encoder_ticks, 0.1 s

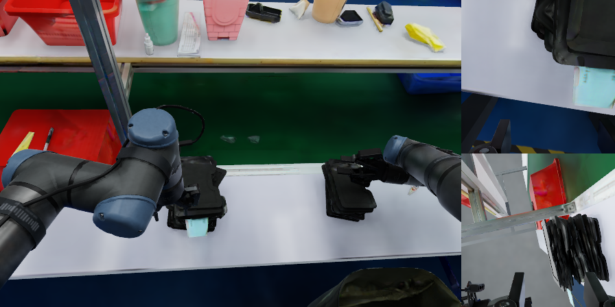R joints -115 -116 -104 -110 166 -51, 486 -396 180, 22 97 -12, -21 -8 -97, 43. L joints -104 -74 -119 -77 90 -26, 319 87 226, 0 0 -100, 20 -98 0, 63. Camera 1 4 904, 59 -8 -81, -5 -100 6
736,726,865,794,3939,1464,43,867,1207,693,1170,3074,1747,63

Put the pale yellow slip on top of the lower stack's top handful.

609,672,979,788,3812,1491,43,867,1207,693,1170,3074,1747,62
